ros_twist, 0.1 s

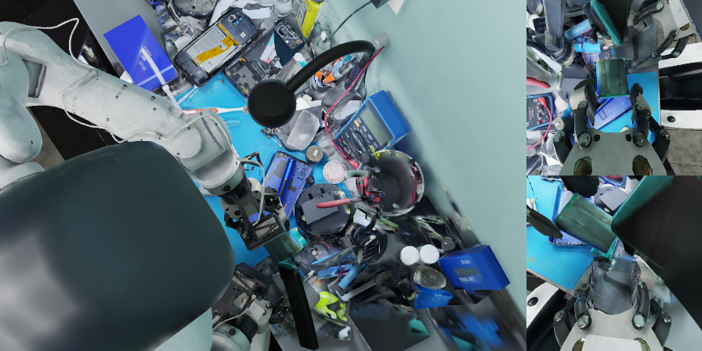R 215 -109 14, 84 26 -47, 39 -90 18, 65. L 250 -28 64, 9 -71 -70, -97 8 -21, 57. Camera 190 -96 1269, 9 13 -99, 82 -58 0

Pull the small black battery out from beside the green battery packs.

right_twist: {linear: {x: -0.002, y: -0.001, z: -0.013}, angular: {x: 0.00, y: 0.00, z: 0.00}}
right_gripper: {position: 0.066}
left_twist: {linear: {x: 0.000, y: 0.000, z: 0.000}, angular: {x: 0.00, y: 0.00, z: 0.00}}
left_gripper: {position: 0.044}
